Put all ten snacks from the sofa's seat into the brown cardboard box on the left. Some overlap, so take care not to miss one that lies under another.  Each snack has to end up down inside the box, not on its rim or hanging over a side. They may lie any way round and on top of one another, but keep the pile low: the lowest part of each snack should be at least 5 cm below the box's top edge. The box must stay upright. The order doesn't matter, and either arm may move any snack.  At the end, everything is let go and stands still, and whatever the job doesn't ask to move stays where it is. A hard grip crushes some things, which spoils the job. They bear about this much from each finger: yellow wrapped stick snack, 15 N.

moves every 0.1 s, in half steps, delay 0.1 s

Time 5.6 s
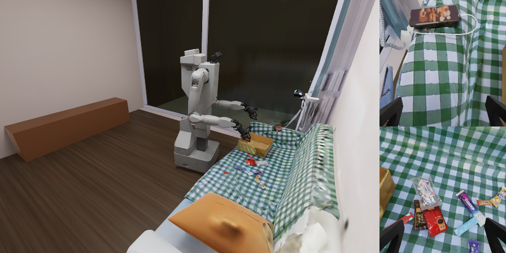C525 R657720634568564464463487408089e521686698 L717716770575563480464515408089e574686818 E500551

B520498509
B520497509
B520497509
B520497508
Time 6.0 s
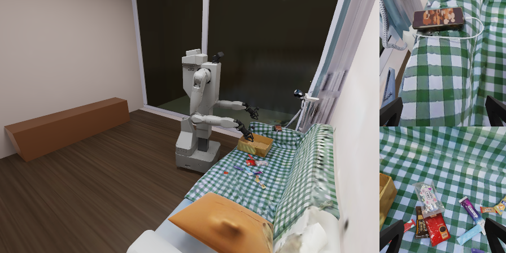C525 R664720633568564465465487407089e526686695 L721716771576563482465515407089e577686816 E500551

B520498508
B520498508
B519498509
B519498509
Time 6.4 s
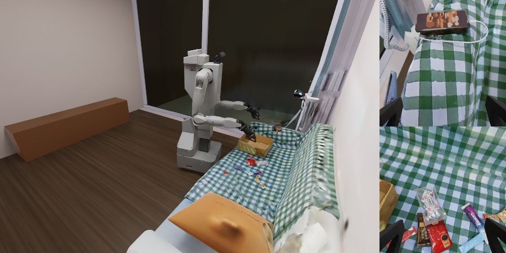C525 R669720633569564466467487407089e531686692 L725716771576563483467515407089e580686814 E500551

B519497509
B520497508
B520497508
B520497508
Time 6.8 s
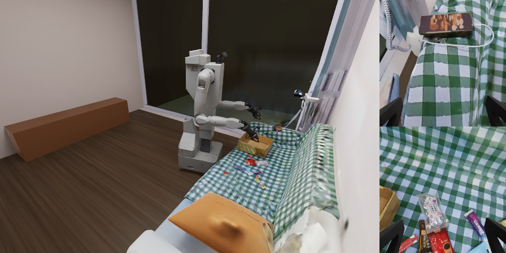C525 R677720632570564468468487406089e537686689 L729716772576563484469515406089e583686812 E500551

B520498509
B520498509
B520498509
B520498509
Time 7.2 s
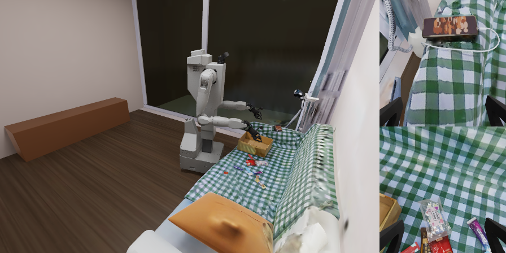C525 R683720632570564469470487406089e542686686 L733716773576563486470515406089e586686810 E500551

B520497508
B520497508
B520497508
B520497509
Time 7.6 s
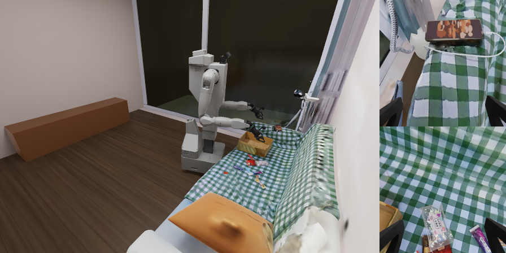C525 R690720632571564470472487405089e548686684 L737716773577563487472515405089e590686808 E500551

B515498506
B510499504
B505500502
hold
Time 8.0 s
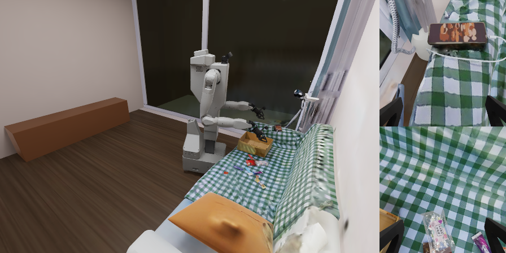C525 R693720632571564471473487405089e551686682 L740716773577563488473515405089e592686807 E500551

hold
hold
R493502498495494504475 L493496498500504500500
R484504494488488510475 L488490495498508501500
R472504491482482516487 L480484496499510502500
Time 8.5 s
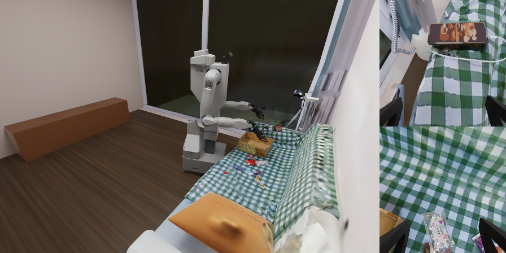C525 R693720633571565472477484404062e550685678 L739716773576563486471514405089e591686808 E500551

R463504482478480519500 L479478498499512502500
R458504477475476520500 L473474493498516501500
R454504478471472523500 L469474493496518501500
R448506478470466526500 L465472494497520503500
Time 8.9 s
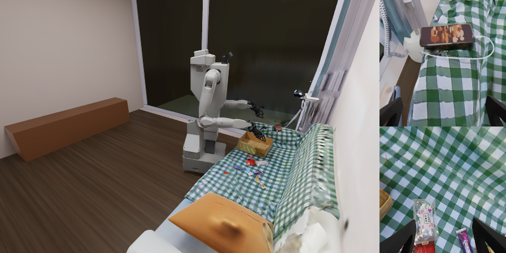C525 R686721631567569473496467406062e543682664 L734710771574563476461511409089e590685815 E500551

R443504475466462527500 L463470494499520502500
R435504471463456532500e450430360 L462464492499522502500
R426506470458448535500e455414348 L459462489497524503500
R419508466456442540500e458392335 L458460492497524503500
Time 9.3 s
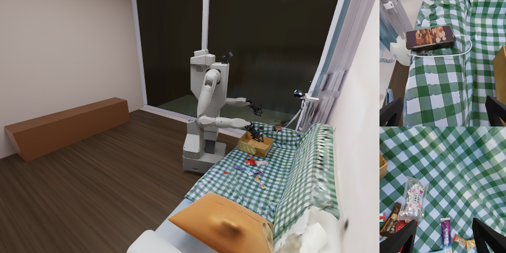C525 R678721628562574475521453414062e536673646 L726703769567564463447507415089e588682826 E500551

R410508464452434543500e463372325 L456460492497524503500
R401508460450424548500e469352317 L455458490497526503500
R391508457444414552500e477332315 L453458491497526503500
R381508452444406556500e483316315 L454456493496526501500
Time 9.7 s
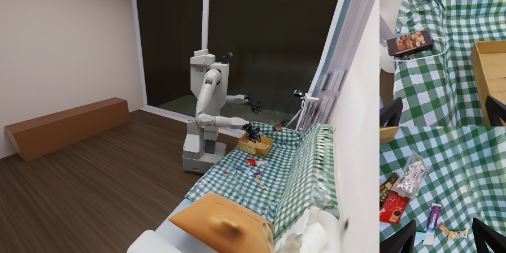C525 R668723626556580477551445434062e532660627 L716693765556564447431502428089e588677840 E500551

R372508446440398559500e489304322 L453458489496528501500e509464574
R363506440439390562500e494296331 L453458491497526503500e514460575
R354508435438384564500e495292343 L457456494499526502500
R344510431438378566500e496294359 L455456490496528501500
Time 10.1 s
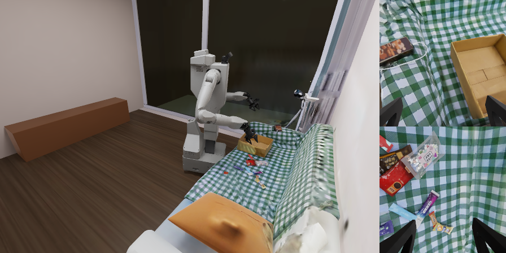C525 R660724624551584480574446460062e531647614 L708685764546563437420499440089e590671851 E500551

R339508427439376568500e497300376 L455458490496526501500
R338508425443376567500e495310393 L458460492497524503500
R342506424446378564500e496324409 L460460491497524503500
R349504426451384560500e495342426 L464460492496522501500e523460550
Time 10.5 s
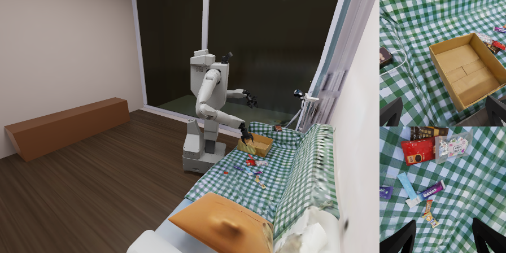C525 R647725620542590485591459507062e530629602 L698677760531561427410494456089e593665860 E500551

R362502428458392554500e494362443 L464464492496522501500e522460548
R381500437466408548500e494386458 L467468495498520501500
R406498449475426536500e495412470 L469472493498518501500
R442494465486450523500 L470474490496516501500
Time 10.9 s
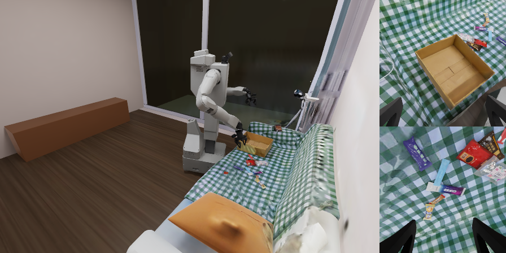C525 R625727611522596485577492563062e529612594 L692670759520559422405492469089e597659867 E500551

R469494480491464513500 L475476493499516502500e519472528
R477498494497472509500 L480482496501512502500e521470529
R476502495498478509500 L485484498500510500500
R486502496499488504500 L491488498498506499500
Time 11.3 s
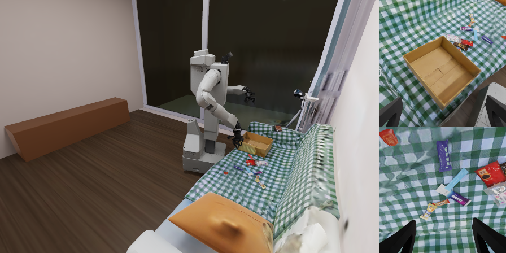C525 R621726609519597487562499578062e529605592 L687667758513559420403491478089e599655871 E500551

R494500495 L498496499
hold
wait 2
R500514500e500514500 L498512499e502514499
R500528500e500528500 L498528499e502528499
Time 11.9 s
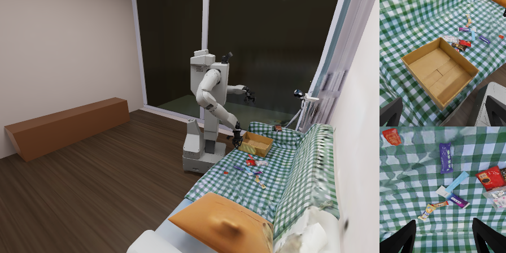C525 R620726609519597486561500580062e529606592 L687666758512558419403491479089e600655871 E500551

R499536502e499538498 L500536500e504540501
R500544500e499546498 L500544500e505548503
R499546498e500548500 L500546500e504548501
R497548503e500548500 L500548500e502546499
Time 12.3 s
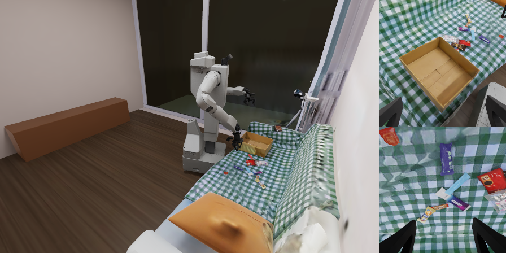C525 R620732608519597486561500580062e529611592 L687672757512558419403491479089e599661871 E500551

R499544502e501544498 L500542500e505546503
R500544500e501546498 L500546500e505550503
R501546498e502548499 L501548502e504550501
R502544499e502546499 L500548500e502546501
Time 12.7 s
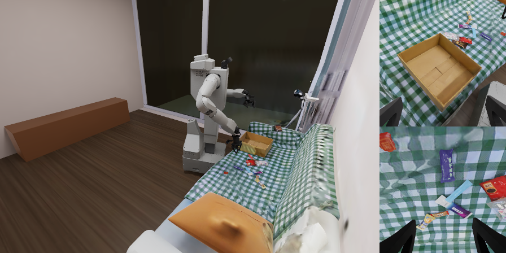C525 R620740609518597486560500580062e529619592 L687680757512558419403491479089e599669871 E500551

R502540501e501544498 L500542500e505546503
R504542499e501546498 L500546500e505550503
R501546498e500548500 L500548500e504550501
R502544499e500546500 L501546502e502546501
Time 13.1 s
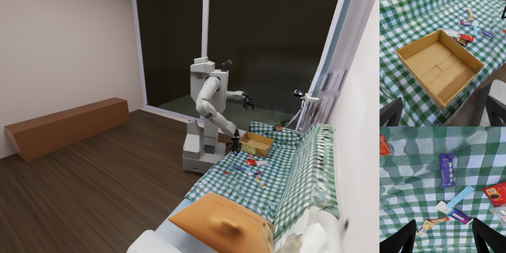C525 R620747609518597486560500580062e529626592 L687687757512558419403491479089e599676871 E500551

R500542500e499544498 L501542502e505546503
R501544498e501546498 L500546500e505550503
R499546498e502548499 L502548499e504550501
R499544498e500546500 L502546501e502546501
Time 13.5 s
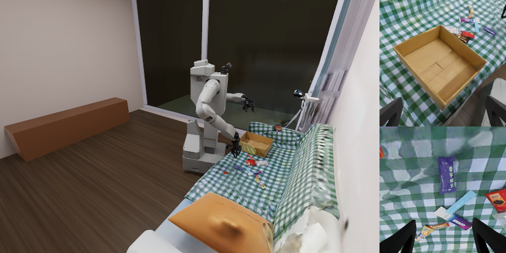C525 R620754609518597486560500580062e529632592 L686693757511558419403490479089e599682871 E500551

R502540499e501544498 L501542502e503546503
R499544498e501546498 L500544500e505550503
R498548501e502548499 L500548500e502550501
R498546501e502546499 L501546502e502546501
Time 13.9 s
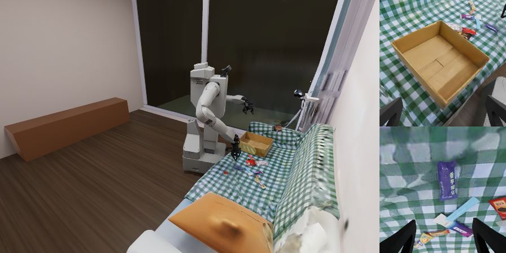C525 R620761609519597486560500580062e529639592 L686700757511558419403490479089e599688871 E500551

R501530502e502532499 L501530502e503534503
R507518496e501522498 L500522500e505526503
R505508496e501514498 L500514500e505516503
R503506497e501510498 L500510500e505514503
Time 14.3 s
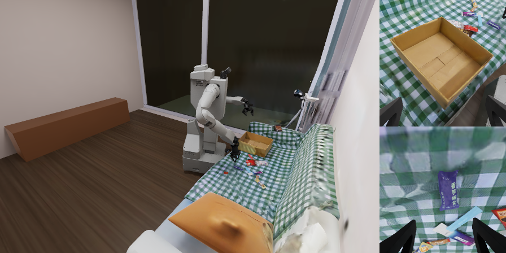C525 R620764609518597486561500580062e529643592 L687704757512558419403491479089e599693871 E500551

R502508499e501512498 L500508500e506514505
R499512498e500514500 L500512500e505514503
R500510500e500510500 L501510502e502510501
R500508500e502510499 L502510501e502510501
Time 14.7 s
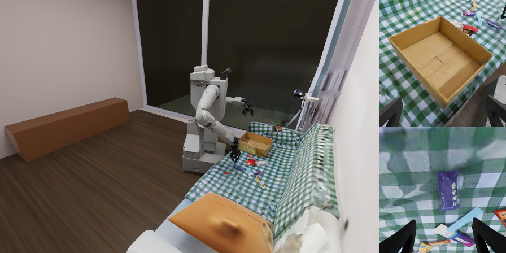C525 R620766609518597486560500580062e529644592 L686705757511557419403490480089e599694871 E500551

R500508500e500508500 L500508500e502510501
R502506499e501508498 L500508500e504512501
R502506499e501508498 L501508502e505512503
R504506499e501510498 L502508501e505514503
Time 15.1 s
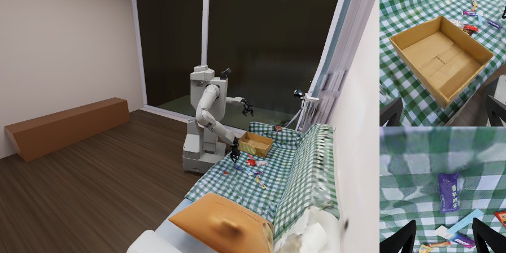C525 R619766609518597486560500580062e529645592 L687705757512558419403491479089e599694871 E500551

R503506497e499512498 L500510500e506516505
R501510496e499514498 L500514500e505514503
R496512501e500510500 L501512502e502510501
R494512502e502510499 L501508502e502510501
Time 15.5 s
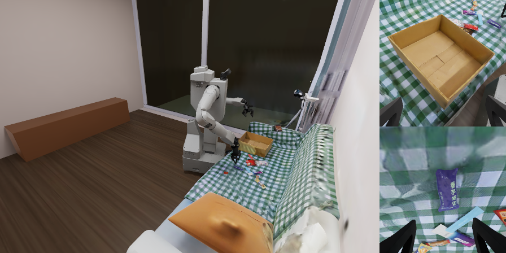C525 R620768609519597486561500580062e529646592 L686707757511557419403490479089e599696871 E500551

R500506500e502508499 L500506500e504508501
R508500498e501506498 L502504499e505508503
R506498498e501504498 Le505506503
R506498498e501504498 Le505506503
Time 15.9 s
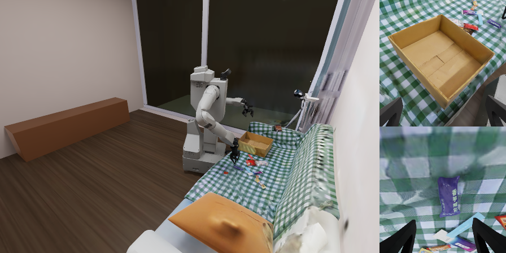C525 R620768609518597487560500580062e529646592 L686707757511558419403490479089e599696871 E500551

R501502498e501504498 Le503506503
hold
hold
hold
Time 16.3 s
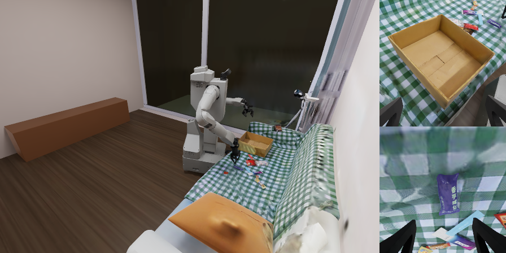C525 R620768609519597486560500580062e529647593 L686707757511558419403490479089e599696871 E500551

hold
R507528502500496500500
R514556504500492500500
R515568508501494502500
R512564511502494501500
